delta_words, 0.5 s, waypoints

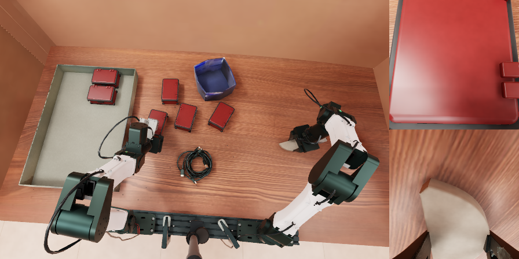R 420 876 240, -19 98 -6, 27 -1 -96, 45. L -164 876 277, 15 79 59, 97 0 -25, 72. Camera 893, 1 94 33, 100 -1 0

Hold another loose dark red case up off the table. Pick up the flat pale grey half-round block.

R left 36 up 70 tipaway 3 ccw 2 tipright 2 close 45 L right 14 up 78 near 9 tipaway 5 cw 3 tipleft 5 close 42
